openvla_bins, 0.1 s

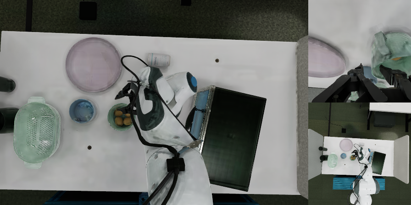R -163 7 859, -70 20 68, 24 97 -3, 41. Camera 935, 3 -4 -100

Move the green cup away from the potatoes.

128 128 128 128 128 128 128
